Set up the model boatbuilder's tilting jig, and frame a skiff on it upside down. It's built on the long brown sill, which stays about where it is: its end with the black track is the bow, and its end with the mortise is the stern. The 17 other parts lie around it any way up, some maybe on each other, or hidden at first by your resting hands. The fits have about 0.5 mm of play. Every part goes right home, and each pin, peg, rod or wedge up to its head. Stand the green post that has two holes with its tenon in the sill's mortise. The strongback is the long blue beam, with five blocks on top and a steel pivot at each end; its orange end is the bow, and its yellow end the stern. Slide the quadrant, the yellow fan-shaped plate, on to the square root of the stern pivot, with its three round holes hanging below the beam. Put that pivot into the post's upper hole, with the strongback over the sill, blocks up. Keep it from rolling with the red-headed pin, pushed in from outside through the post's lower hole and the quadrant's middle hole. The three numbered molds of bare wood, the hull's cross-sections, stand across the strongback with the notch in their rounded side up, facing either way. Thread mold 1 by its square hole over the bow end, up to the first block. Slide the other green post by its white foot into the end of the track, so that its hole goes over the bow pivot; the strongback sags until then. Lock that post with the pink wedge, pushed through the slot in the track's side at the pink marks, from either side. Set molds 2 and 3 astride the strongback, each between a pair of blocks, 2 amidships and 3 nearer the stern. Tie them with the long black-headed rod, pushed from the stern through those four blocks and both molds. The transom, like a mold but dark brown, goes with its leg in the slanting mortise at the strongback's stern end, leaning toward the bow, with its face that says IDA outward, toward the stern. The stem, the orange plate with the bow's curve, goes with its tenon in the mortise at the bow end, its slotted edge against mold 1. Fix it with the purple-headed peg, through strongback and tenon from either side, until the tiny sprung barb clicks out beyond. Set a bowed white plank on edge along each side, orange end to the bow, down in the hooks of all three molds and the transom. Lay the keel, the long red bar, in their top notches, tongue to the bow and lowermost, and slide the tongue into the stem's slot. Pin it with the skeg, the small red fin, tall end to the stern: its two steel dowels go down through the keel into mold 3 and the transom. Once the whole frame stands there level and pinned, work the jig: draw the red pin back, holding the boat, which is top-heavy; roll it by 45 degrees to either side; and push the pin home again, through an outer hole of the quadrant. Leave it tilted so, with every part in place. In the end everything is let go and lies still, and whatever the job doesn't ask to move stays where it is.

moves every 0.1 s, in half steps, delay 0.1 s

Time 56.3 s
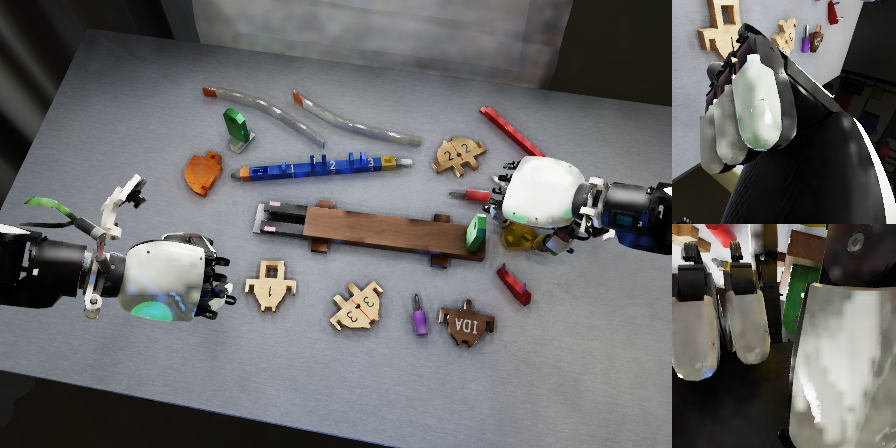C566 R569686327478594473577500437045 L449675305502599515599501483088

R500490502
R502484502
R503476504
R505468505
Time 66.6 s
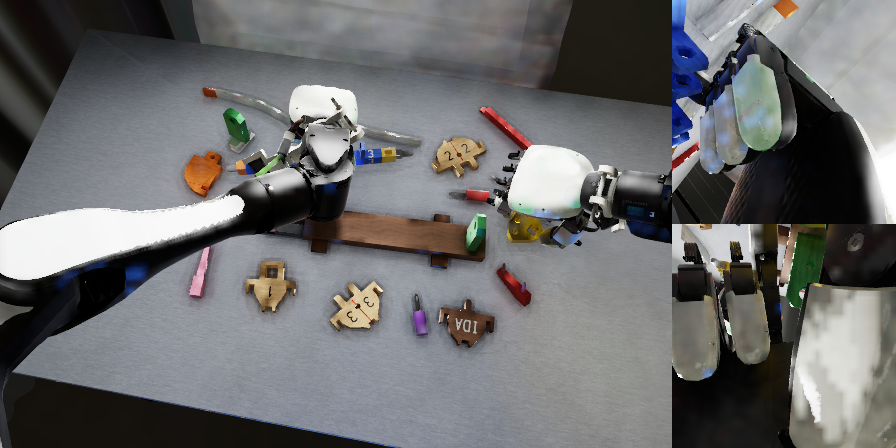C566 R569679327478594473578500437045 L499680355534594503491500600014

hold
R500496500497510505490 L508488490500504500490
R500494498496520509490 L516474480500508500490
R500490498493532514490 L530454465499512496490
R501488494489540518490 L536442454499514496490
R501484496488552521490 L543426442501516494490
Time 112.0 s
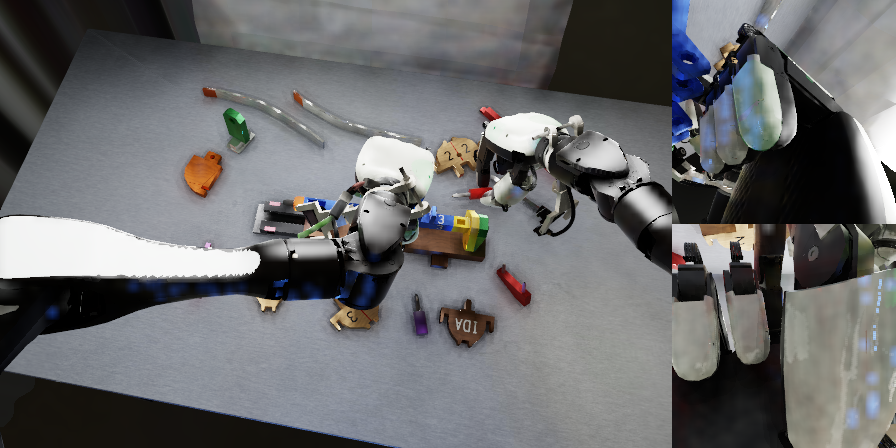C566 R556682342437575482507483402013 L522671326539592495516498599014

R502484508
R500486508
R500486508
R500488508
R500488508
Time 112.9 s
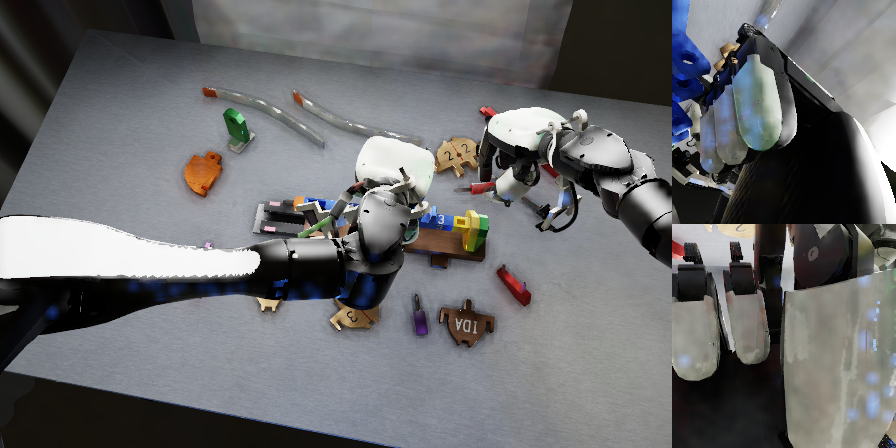C566 R556680343436575483507484402013 L522671326539592495516498599014

hold
R502500500500504500491
R504500499500506498491
R507502496499506496491
R509504494499508494491
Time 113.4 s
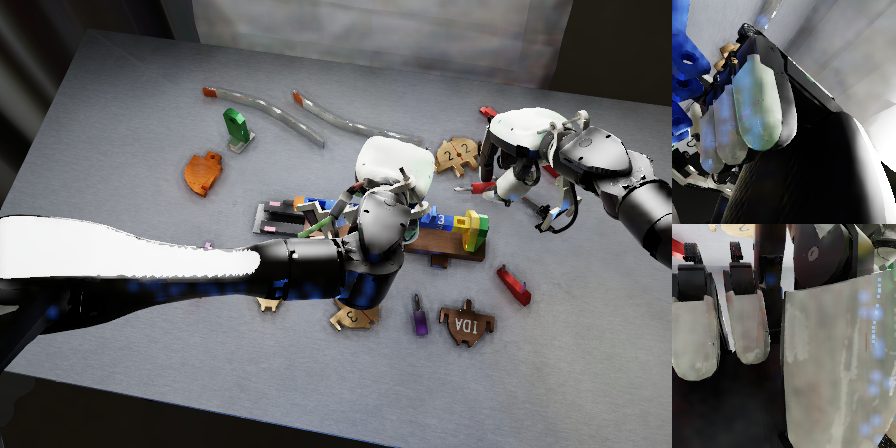C566 R557680343435575486503483401013 L522671326539592495516498599014

R511506492499510494491
R514508489500508492491
R516508489501508494491
R520508486503506493491
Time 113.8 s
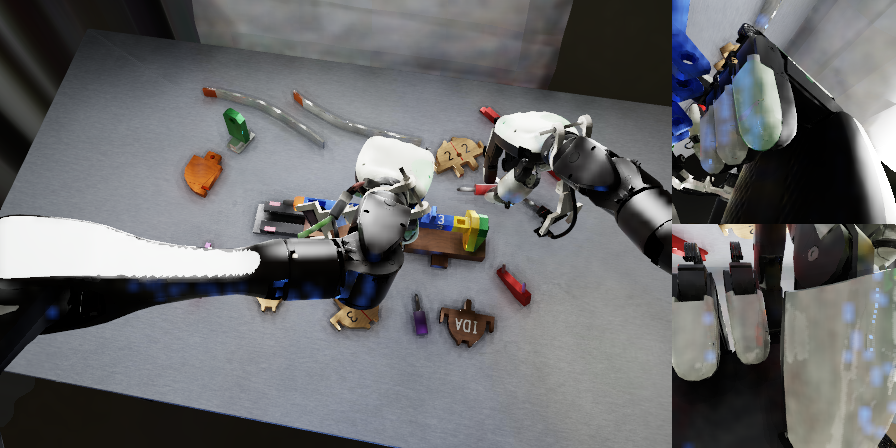C566 R558680341435575491494483402013 L522671326539592495516498599014

R521508484503506495491
R519508484504506497491
R519506484504506499491
R519506482504506501491
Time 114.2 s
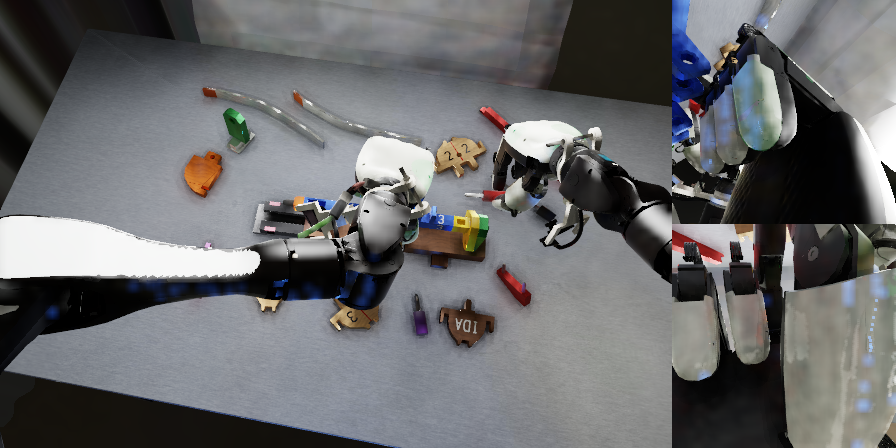C566 R562681339435576496490486402013 L522671326539592495516498599014

R516504480503504504491
R516504480503502505491
R514502479503504504491
R515504485501496504491
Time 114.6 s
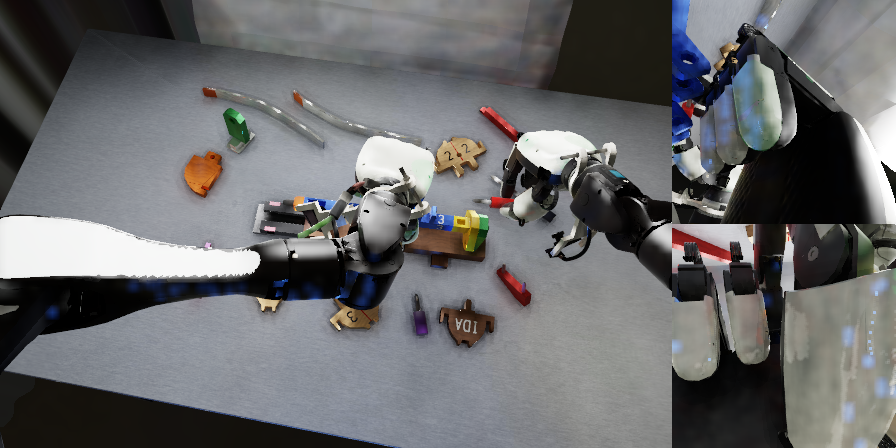C566 R564681336433574500486487402013 L522671326539592495516498599014

R515502485499496506491
R523504483500490502491
R532504477500488500491
R531502473496486501491
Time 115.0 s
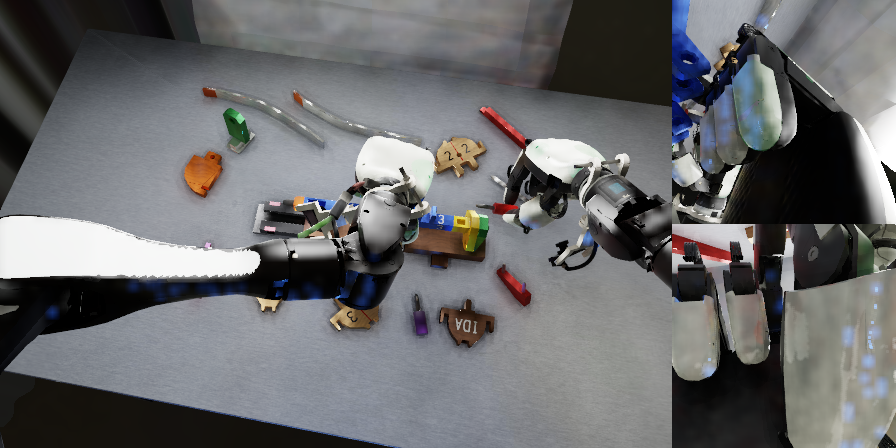C566 R564680333426568499487485402013 L522671326539592495516498599014

R535502471494486501491
R534500469490488500491
R533500469489488498491
R523496473487490498491
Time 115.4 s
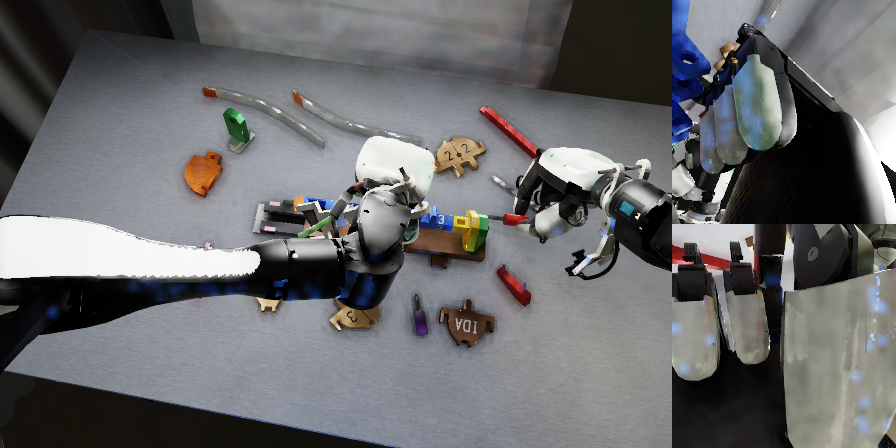C566 R568679328424564491493478403013 L522671326539592495516498599014

R515492474484494501491
R510494478483492497491
R506492480483494497491
R503494483483494497491
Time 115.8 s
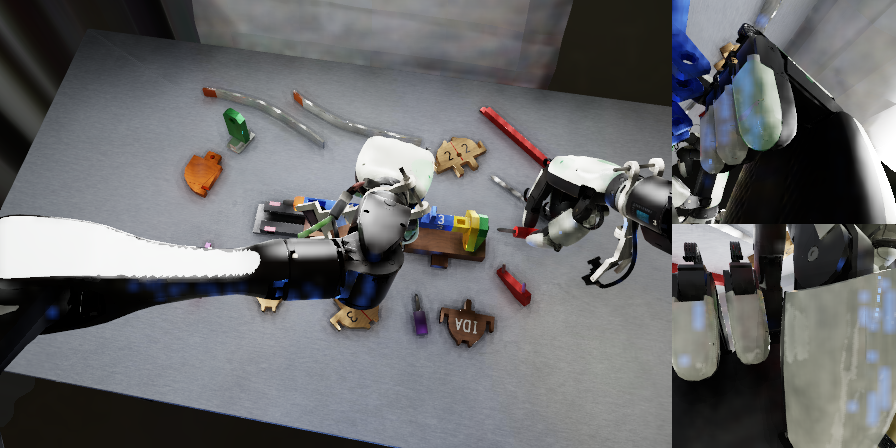C566 R570678322423560480496464407013 L522671326539592495516498599014

R499494484483496497491
R490498490487496496491
R480500494491496496491
R473500497
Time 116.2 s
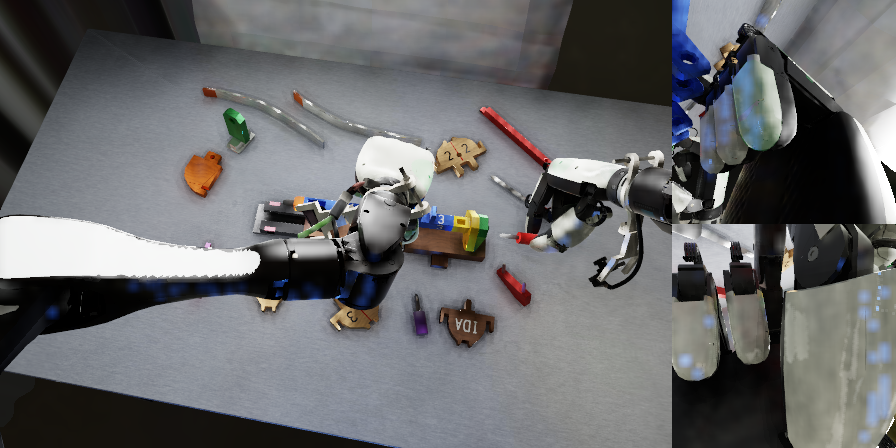C566 R569677321423559476495457410013 L522671326539592495516498599014

R469500500
R478500500
R487502498
R496502499
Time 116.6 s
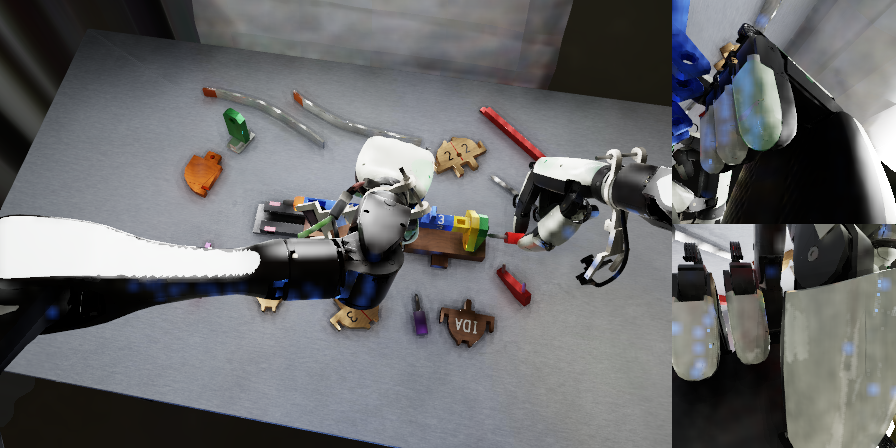C566 R565677321424560474496456410013 L522671326539592495516498599014

hold
hold
R494502499
R492502500499502496491
R492502500
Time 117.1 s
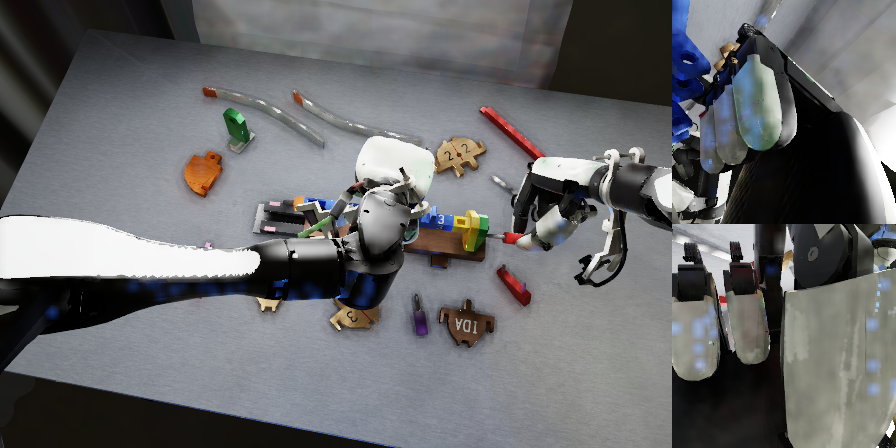C566 R564677321424560475494456411013 L522671326539592495516498599014

R496500499
hold
hold
hold
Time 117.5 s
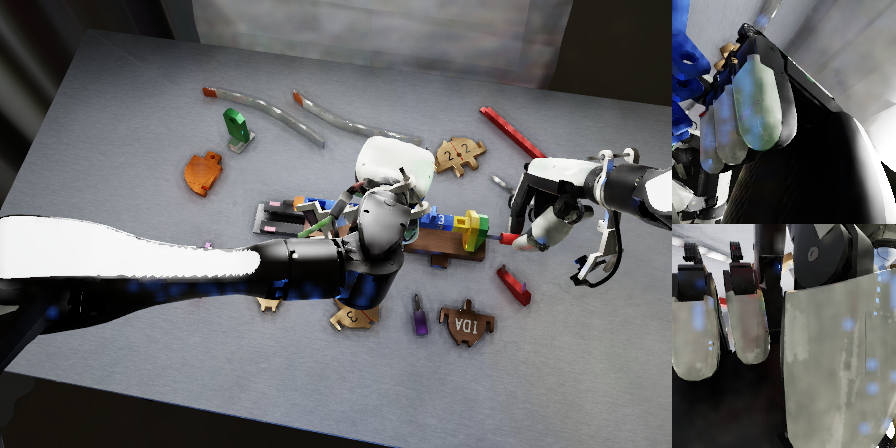C566 R564677321425561474495456410013 L522671326539592495516498599014

hold
R500502500
R498502500
R494500501
R494500501
R492500502
R492500502
R490500502
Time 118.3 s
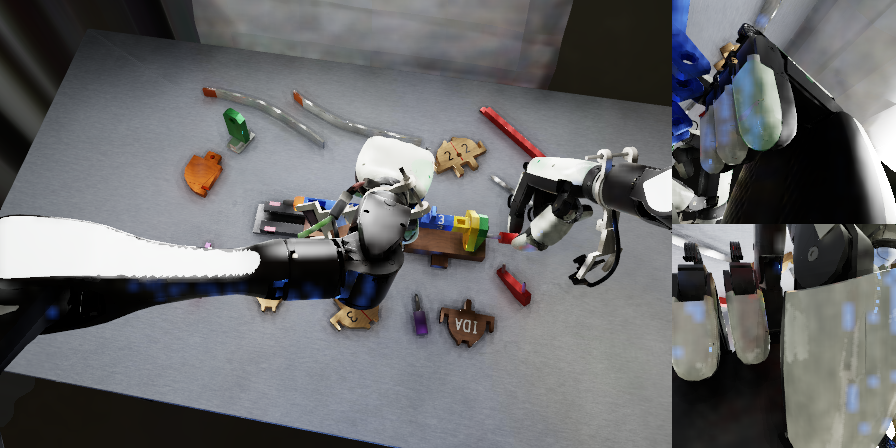C566 R563677321425562475494456410013 L522671326539592495516498599014

R486500501
R482500502
R484500501
R486498501
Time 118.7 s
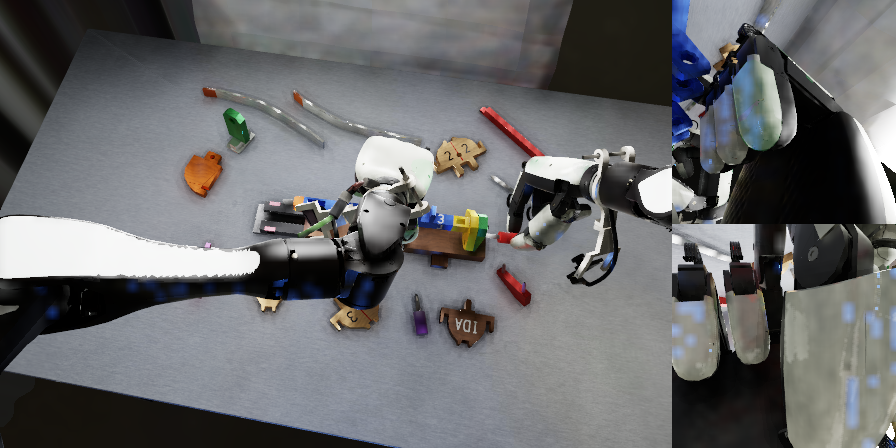C566 R563677322426563475493456410013 L522671327539592495516498599014

R485498499
R485500499
R485500499
R485500499
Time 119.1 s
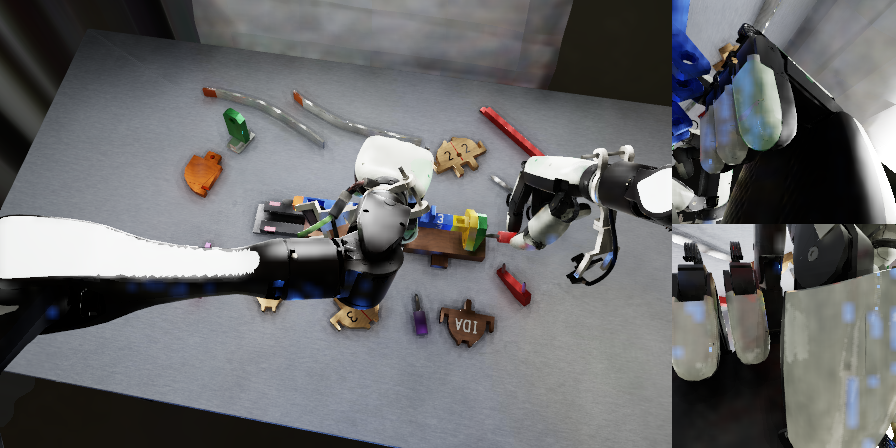C566 R563677322426563475494457410013 L522671327539592496516498599014

R485500499
R487500498
R490500500
R490500500
R490500500
R492500500
R492500500
R492500500
R494500499
R494498499
R494498499
R494500499
R494498499
R494498499
R496500499
R496500499
R496500499
R496500499
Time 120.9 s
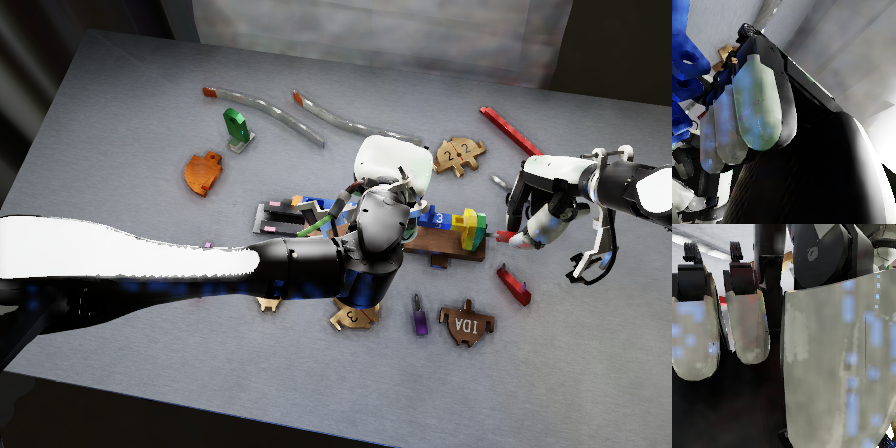C566 R563677322426563475494457410012 L522671327539592496516498599014

R496500499
R496500499
R496500499
R496500499
R496500499
R496500499
R496500499
R496500499
R496500499
R504500497
R511500496
R509500496
R509500496
R509500496
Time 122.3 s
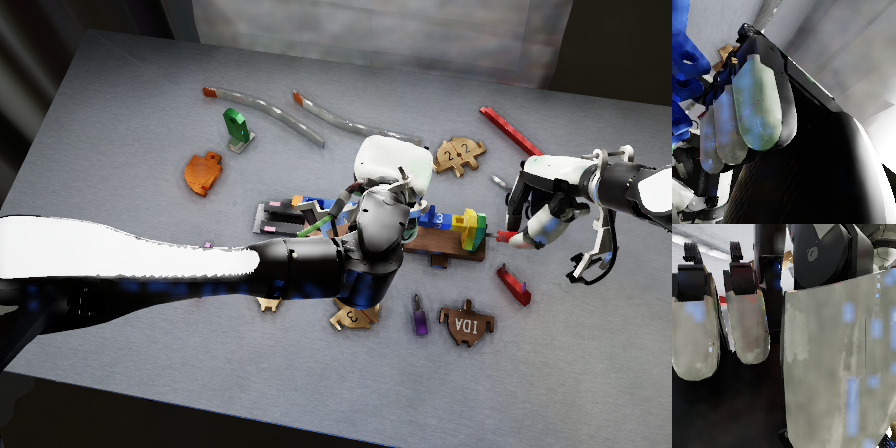C566 R563677322426562475494457410012 L522671327539592496516498599014

R509500496
R509500496
R509500496
R507500496
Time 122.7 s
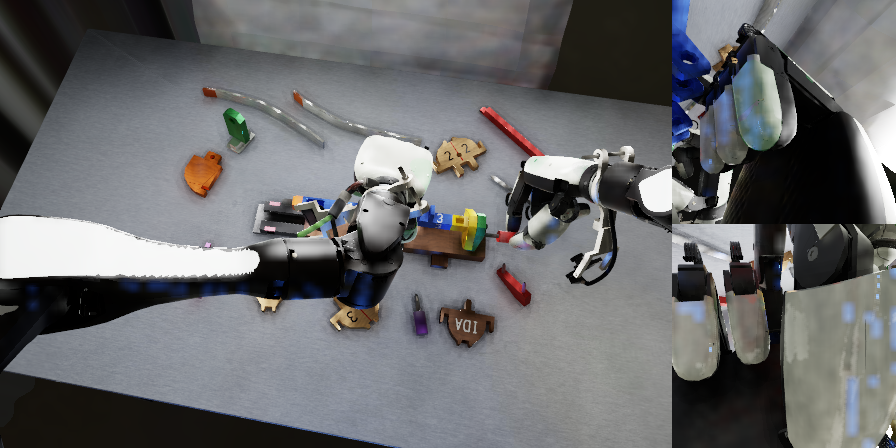C566 R563677322426562475494457410012 L522671327539592495516498599014

R508498498
R508500498
R506500499
R506500499
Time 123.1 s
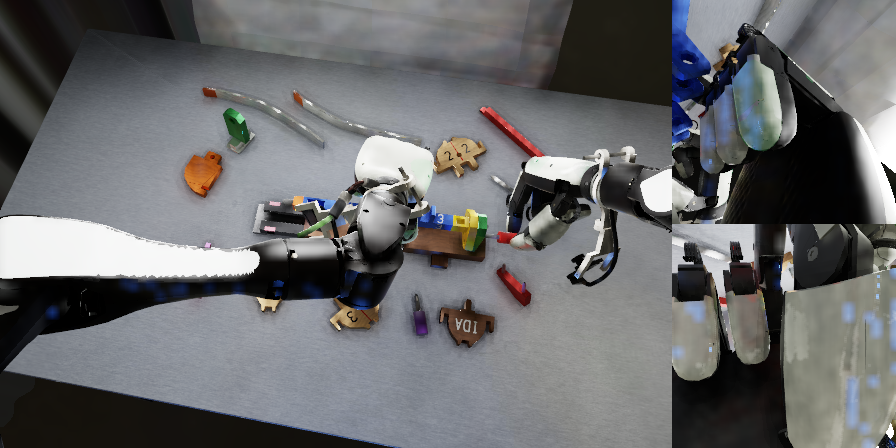C566 R563677321425562475494456410012 L522671327539592495516498599014

R506500501
R504500501
R504500501
R504500501
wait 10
R502498500
R500496498500504498491
hold
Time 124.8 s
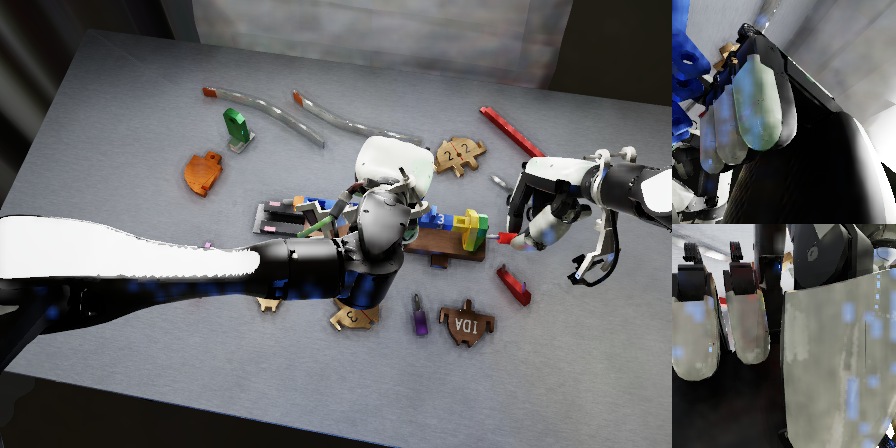C566 R563677321425562476493456411012 L522671326539592495516498599014

hold
hold
hold
R500500500
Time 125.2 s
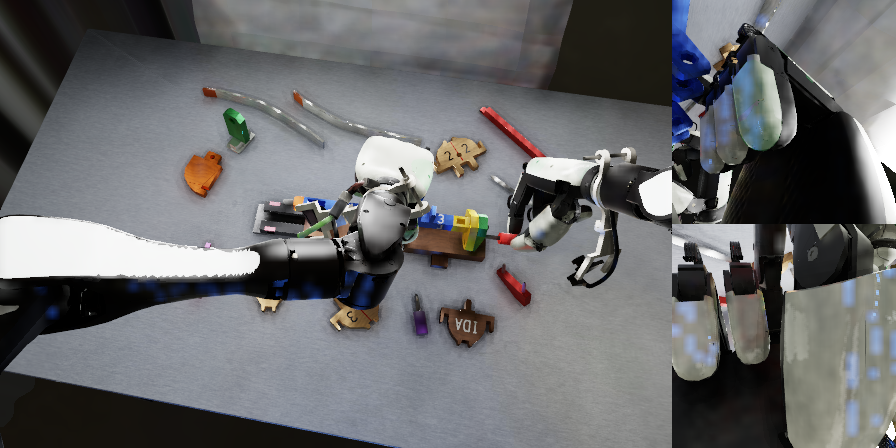C566 R563677321426562475493456410012 L522671326539592495516498599014

R500500500500500498491
R498502500
R496502501
R494502501
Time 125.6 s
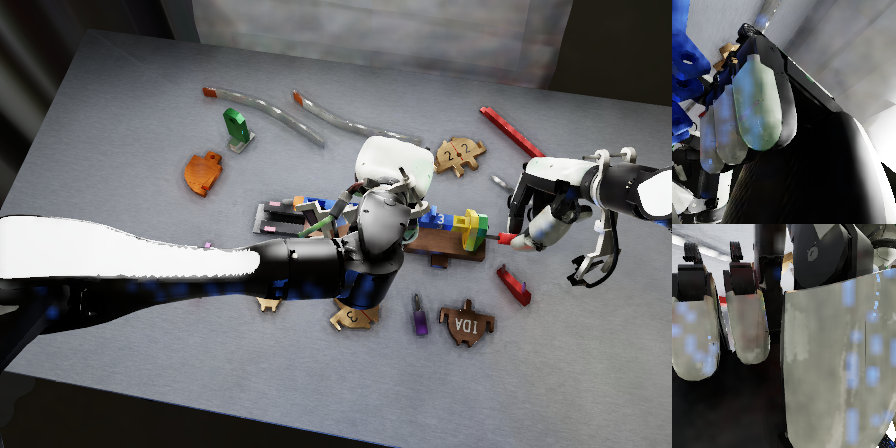C566 R563677321426563476492456411012 L522671327539592495516498599014

R492502502
R490502502
R488502502
R484500501
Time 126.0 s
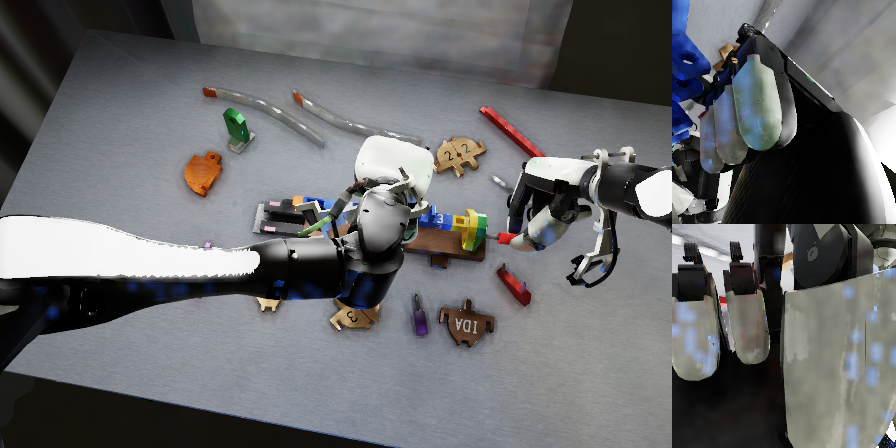C566 R563677321426563476492456411012 L522671327539592495516498599014

R480500500
R482500500
R482502500
R482502500
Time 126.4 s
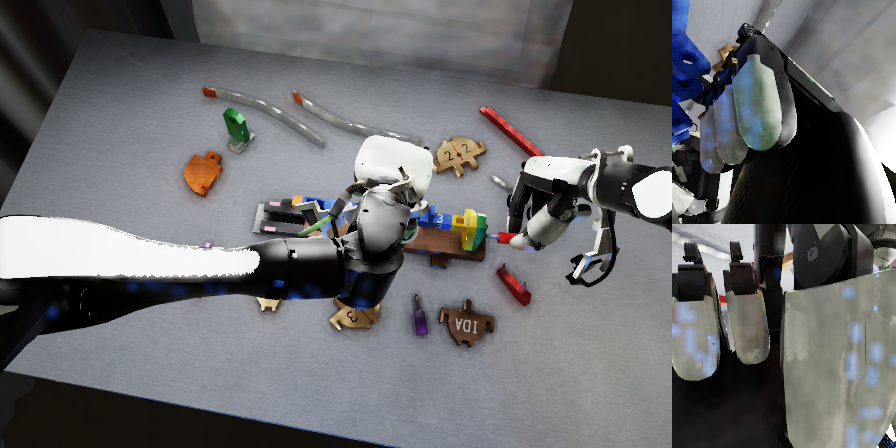C566 R563677321427564476491456411012 L522671327539592495516498599014

R482500500
R482500500
R482502500
R484500499
R484500499
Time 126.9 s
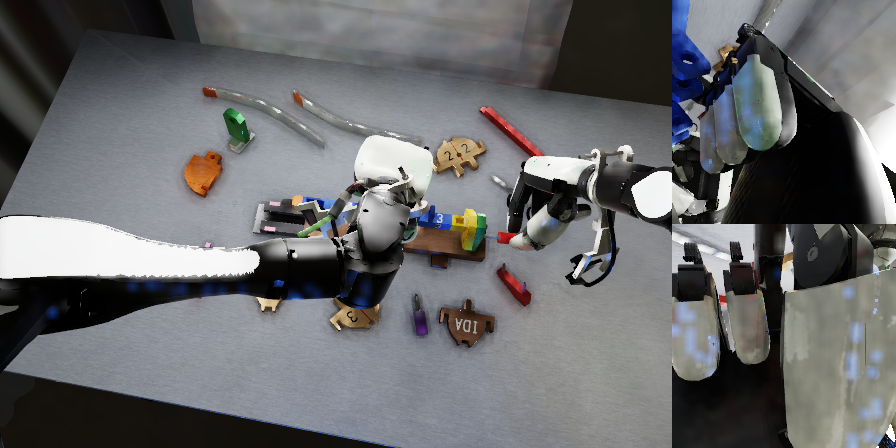C566 R563677321427564476491457410012 L522671327539592496516498599014

R485500499
R487500498
R487500498
R487500498
R487500498
R487500498
R487500498
R487500496
R487500496
R487500496
R487500496
R487500496
R487500496
R487500496
R487500496
R503500495
R519500492
